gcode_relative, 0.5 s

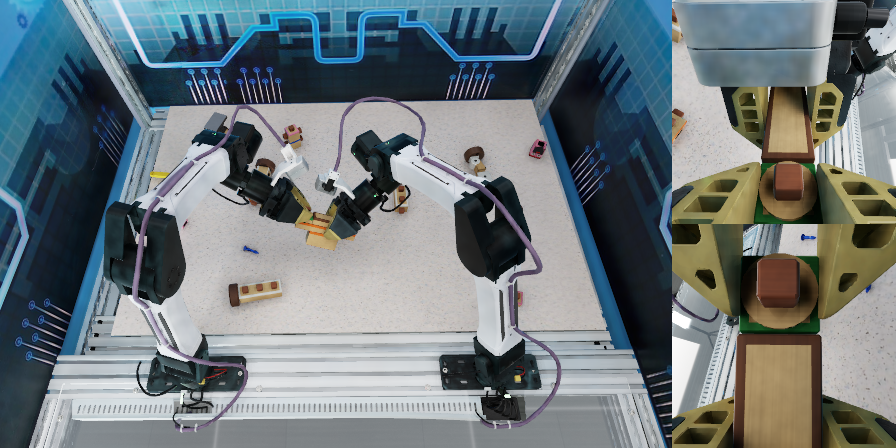R 263 26 155, -44 75 -50, 81 10 -57, 31. L 284 71 194, -24 -83 -50, -82 -10 57, 30. Camera -165 -2 933, 49 1 -87, -1 -100 -2

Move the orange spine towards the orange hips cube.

T1 G91 G1 X6.8 Y2.7 Z23.9 A4.8 B0.2 C-1.1 S17.6
T2 G91 G1 X-2.9 Y7.4 Z-20.8 A4.9 B1.6 C0.1 S91.8
